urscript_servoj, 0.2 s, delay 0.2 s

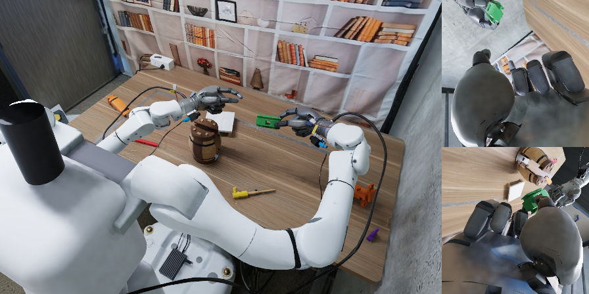R joints -47 -66 -3 -90 32 5 56, 520 -271 288, -27 79 -56, -94 -8 34, 19, tips -58 -150 230, -58 -181 230, -28 -136 138, -7 -141 132, 7 -152 120. L joints 51 14 29 -125 -5 34 6, 535 -109 317, 8 -99 -9, 91 11 -39, 45, tips -69 140 222, -70 197 222, -32 148 126, -15 158 120, 5 162 111. Camera -231 -439 965, 60 31 -73, 46 -89 0
servoj([-0.8185, -1.1580, -0.0454, -1.5660, 0.5613, 0.0921, 0.9736]) # right
rq_move(203) # right
set_thumb([-0.058, -0.150, 0.230]) # right
set_index([-0.058, -0.181, 0.230]) # right
set_middle([-0.028, -0.136, 0.138]) # right
set_ring([-0.007, -0.141, 0.132]) # right
set_little([0.007, -0.152, 0.120]) # right
servoj([0.8885, 0.2486, 0.5100, -2.1735, -0.0943, 0.5856, 0.1064]) # left
rq_move(133) # left
set_thumb([-0.069, 0.140, 0.222]) # left
set_index([-0.070, 0.197, 0.222]) # left
set_middle([-0.032, 0.148, 0.126]) # left
set_ring([-0.015, 0.158, 0.120]) # left
set_little([0.005, 0.162, 0.111]) # left

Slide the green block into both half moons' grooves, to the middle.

servoj([-0.7793, -1.1165, -0.0723, -1.6161, 0.6195, -0.0474, 0.9234]) # right
rq_move(255) # right
servoj([0.8885, 0.2486, 0.5101, -2.1735, -0.0941, 0.5856, 0.1076]) # left
rq_move(136) # left
